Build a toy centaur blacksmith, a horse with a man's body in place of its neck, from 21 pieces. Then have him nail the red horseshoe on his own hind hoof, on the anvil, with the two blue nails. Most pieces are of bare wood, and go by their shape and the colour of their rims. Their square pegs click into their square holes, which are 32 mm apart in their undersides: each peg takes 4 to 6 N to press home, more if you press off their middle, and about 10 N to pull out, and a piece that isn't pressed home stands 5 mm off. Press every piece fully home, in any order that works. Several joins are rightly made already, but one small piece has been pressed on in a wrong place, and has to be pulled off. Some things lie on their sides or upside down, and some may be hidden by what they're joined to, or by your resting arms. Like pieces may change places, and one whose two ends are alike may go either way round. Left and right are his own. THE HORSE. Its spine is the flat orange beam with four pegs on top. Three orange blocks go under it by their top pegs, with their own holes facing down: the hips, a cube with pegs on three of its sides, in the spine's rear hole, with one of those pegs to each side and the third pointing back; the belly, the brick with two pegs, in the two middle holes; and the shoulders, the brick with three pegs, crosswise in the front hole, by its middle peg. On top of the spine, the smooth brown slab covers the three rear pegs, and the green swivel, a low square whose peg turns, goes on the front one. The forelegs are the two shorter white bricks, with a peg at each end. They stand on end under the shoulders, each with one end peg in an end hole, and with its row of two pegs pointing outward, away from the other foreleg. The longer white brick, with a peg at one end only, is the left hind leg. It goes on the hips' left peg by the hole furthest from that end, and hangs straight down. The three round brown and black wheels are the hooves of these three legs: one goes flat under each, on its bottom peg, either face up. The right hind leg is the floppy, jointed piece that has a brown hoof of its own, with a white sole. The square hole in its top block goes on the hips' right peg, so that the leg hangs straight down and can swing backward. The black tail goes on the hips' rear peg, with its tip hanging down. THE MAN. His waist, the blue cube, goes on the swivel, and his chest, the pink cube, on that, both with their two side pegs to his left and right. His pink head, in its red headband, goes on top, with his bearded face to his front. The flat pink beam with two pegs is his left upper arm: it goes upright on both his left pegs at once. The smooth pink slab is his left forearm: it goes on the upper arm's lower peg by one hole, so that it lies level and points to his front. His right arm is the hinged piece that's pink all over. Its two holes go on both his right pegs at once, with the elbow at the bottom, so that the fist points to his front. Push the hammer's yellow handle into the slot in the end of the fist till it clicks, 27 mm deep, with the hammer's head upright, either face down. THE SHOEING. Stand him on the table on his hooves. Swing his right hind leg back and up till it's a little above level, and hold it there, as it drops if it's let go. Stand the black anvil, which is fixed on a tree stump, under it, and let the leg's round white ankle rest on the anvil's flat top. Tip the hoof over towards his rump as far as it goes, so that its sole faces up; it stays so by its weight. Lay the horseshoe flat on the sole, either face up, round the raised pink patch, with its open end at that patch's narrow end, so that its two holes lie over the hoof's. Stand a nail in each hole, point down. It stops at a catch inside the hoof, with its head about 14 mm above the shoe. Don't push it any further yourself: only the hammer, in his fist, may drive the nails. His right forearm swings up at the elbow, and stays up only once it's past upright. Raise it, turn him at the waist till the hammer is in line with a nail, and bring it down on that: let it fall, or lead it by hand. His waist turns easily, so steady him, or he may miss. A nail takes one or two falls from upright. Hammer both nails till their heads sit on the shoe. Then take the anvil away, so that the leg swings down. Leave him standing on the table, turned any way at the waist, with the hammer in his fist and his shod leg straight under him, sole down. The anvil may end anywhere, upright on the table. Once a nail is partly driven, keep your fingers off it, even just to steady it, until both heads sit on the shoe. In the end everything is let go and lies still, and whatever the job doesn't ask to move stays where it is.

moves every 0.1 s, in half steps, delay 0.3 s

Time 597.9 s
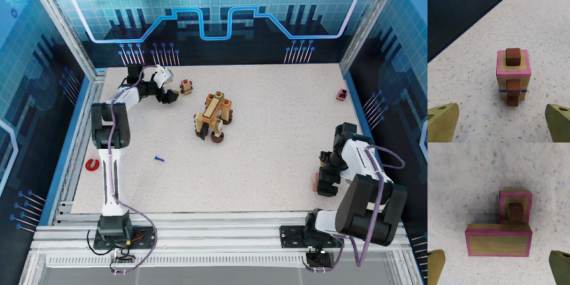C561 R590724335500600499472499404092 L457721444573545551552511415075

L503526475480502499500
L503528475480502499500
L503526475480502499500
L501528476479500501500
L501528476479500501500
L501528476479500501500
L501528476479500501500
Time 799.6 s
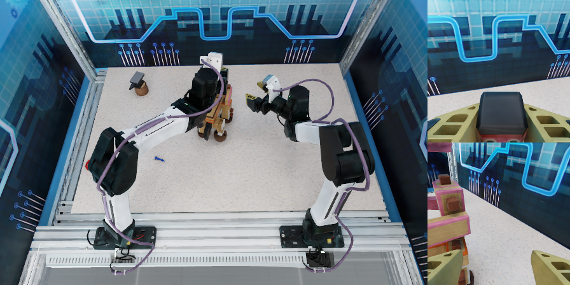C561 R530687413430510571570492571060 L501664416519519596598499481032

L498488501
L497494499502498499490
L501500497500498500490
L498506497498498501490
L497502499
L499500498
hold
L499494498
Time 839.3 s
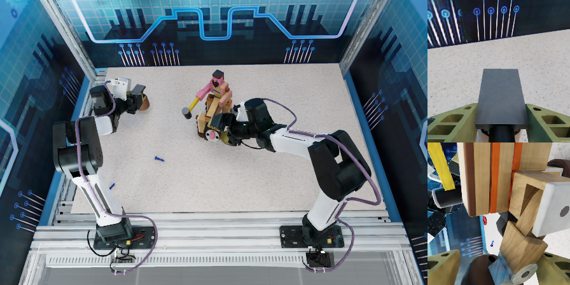C561 R494704378414544527543590489064 L421707423530539587595495469038

L530424421525500505490
L527422445528502506490
L524418449529500505490
L524422442527500504490
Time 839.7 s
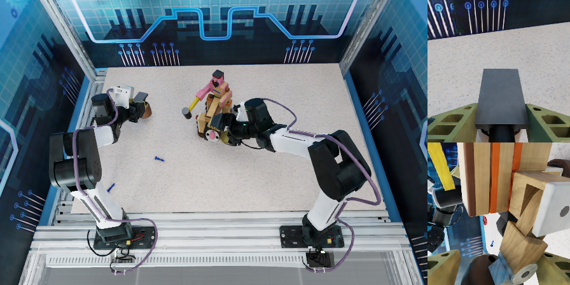C561 R494704378414544527543590489064 L425706412529541586595496470038

L530430424524500504490
L525430446525500503490
L527438445523500502490
L527448438520498501490
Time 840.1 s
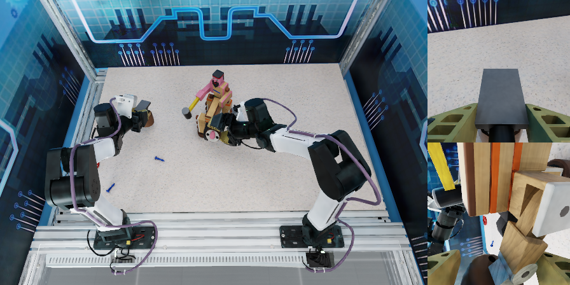C561 R494704378414544527543590489064 L429704401529541587595498470038

L532454420518498503490
L526452441517500501490
L529456446517500501490
L535466444517498501490
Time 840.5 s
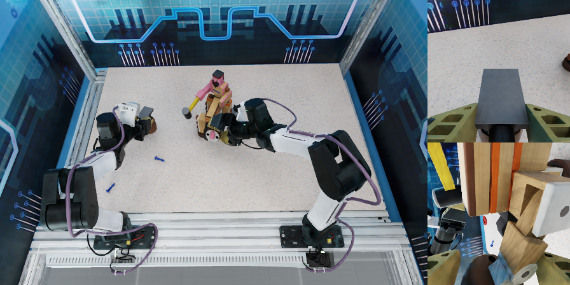C561 R494704378414544527543590489064 L434701391528540587595499470038

L546476430516498499490
L533472448516498499490
L532472458517496496490
L539472461519496497490
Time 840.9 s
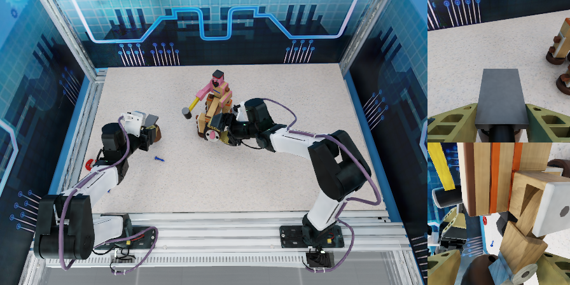C561 R494704378414544527543590489064 L440700381529540587595501468038

L553478449518498495490
L538472464518496495490
L531470471519492493490
L535470470521492491490
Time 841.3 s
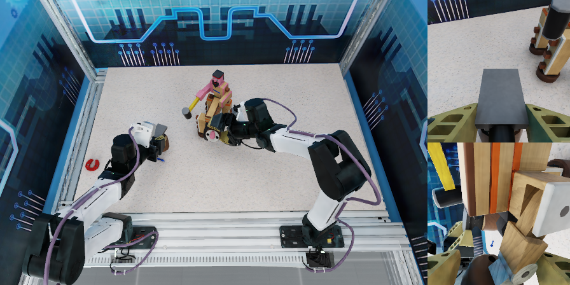C561 R494704378414544527543590489064 L449702372531540586594502465038

L543472463522492490490
L551470460523494488490
L547464465524490485490
L539456475526488481490
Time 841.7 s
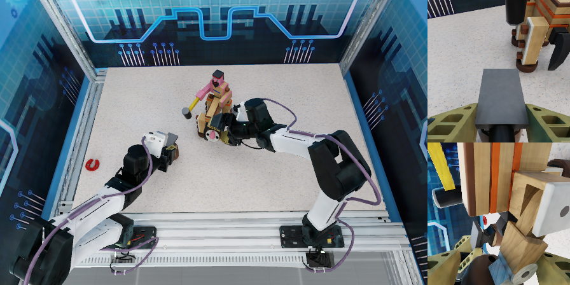C561 R494704378414544527543590489064 L459705364533542585592503462038

L545456481526484478490
L549460483526482478490
L550462482525484477490
L544456495525482472490
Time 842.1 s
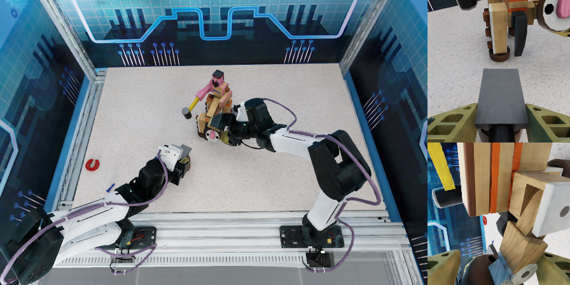C561 R494704378414544527543590489064 L469709354536542583590506458038

L538450507526480469490
L537452510521482470490
L534454509518486472490
L531456508516488473490
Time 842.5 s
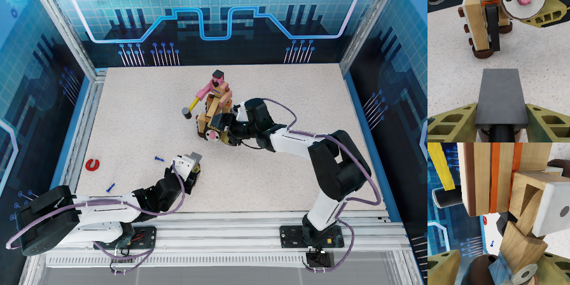C561 R494704378414544527543590489064 L478712349534539586591510459038

L527456509514490474490
L526458507514492477490
L525460505512494478490
L524462504512494478490
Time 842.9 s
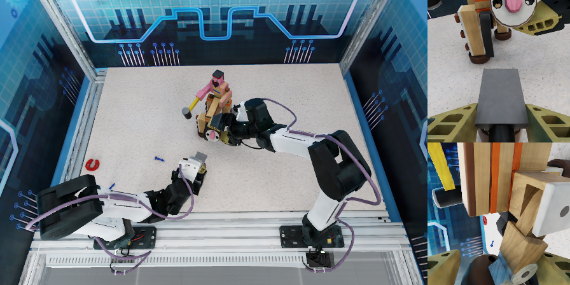C561 R494704378414544527543590489064 L483712349531534589593510464038

L524464504510494479490
L521464503510496479490
L515464505509496480490
L510464505507498481490
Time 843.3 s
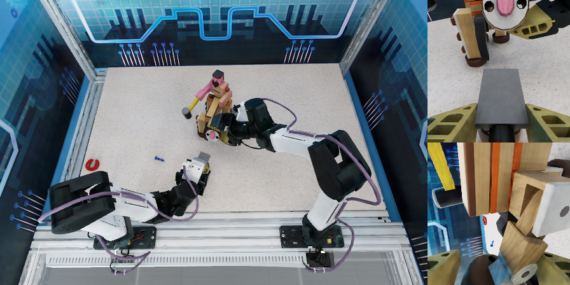C561 R494704378414544527543590489064 L486713349530531590593509466038

L509464503507498481490
L509462503508498483490
L508462505508498483490
L508464505508498483490
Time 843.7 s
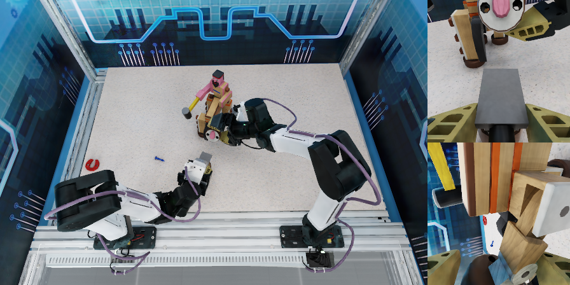C561 R494704378414544527543590489064 L487713349530530590594508466038

L509462503508498483490
L509462503508498483490
L508462505508498483490
L508464505508498483490
L508464505508498483490
L509462503508498483490
L508462505508498483490
L508462505508498483490
L508462505508498483490
L508464505508498483490
L509464503508498483490
L508464505508498483490
L508464505508498483490
L508464505508498483490
L508464505508498483490
L508464505508498483490
L506466506506498484490
L503472505506498487490
L502478503503496491490
L499480503503496493490
L499482503503498493490
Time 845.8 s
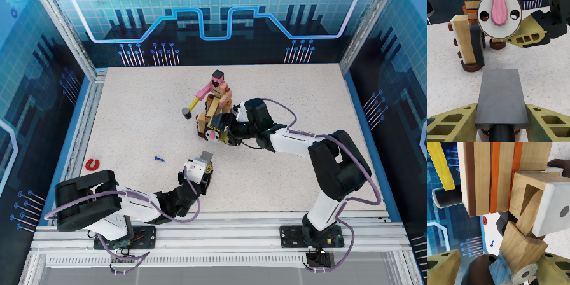C561 R494704378414544527543590489064 L488711349531528591594505466038

L499482503503498493490
L499482503503498493490
L499482503503498493490
L499482503503498493490
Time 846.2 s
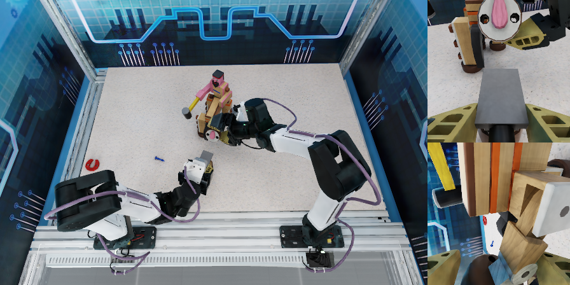C561 R494704378414544527543590489064 L488710349531527591594504466038

L499482503503498493490
L499484503503498493490
L499488503
L499494503
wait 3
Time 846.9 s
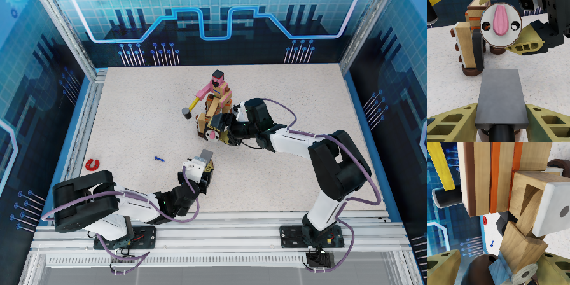C561 R494704378414544527543590489064 L488708349531525591594503467038

hold
hold
hold
hold
L504506514
